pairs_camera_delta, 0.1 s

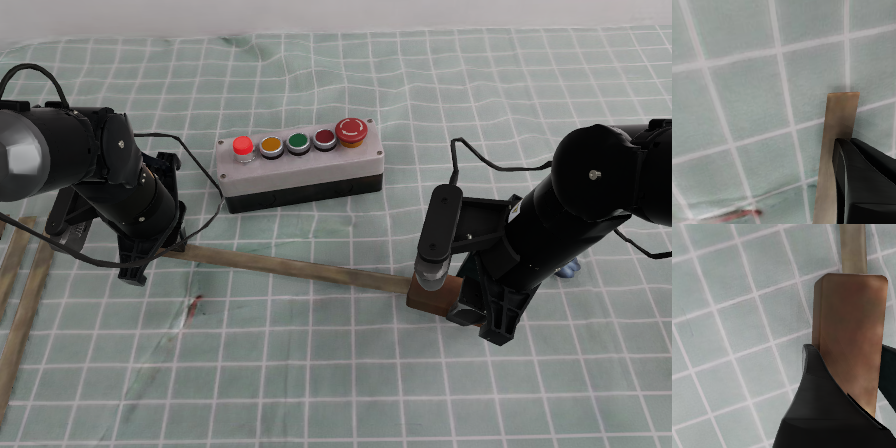R 123 68 523, -28 49 82, 33 -75 57, 38. L -183 20 620, 7 40 91, 18 -91 38, 0. Camera 517, -3 -60 -80

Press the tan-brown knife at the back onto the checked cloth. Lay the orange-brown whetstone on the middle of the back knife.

R: position x=-38 y=-16 z=+6 rotation rx=-0.1 ry=-1.2 rz=-1.6 grip=-6 | L: position x=+0 y=+4 z=+1 rotation rx=-1.0 ry=+0.1 rz=-0.1
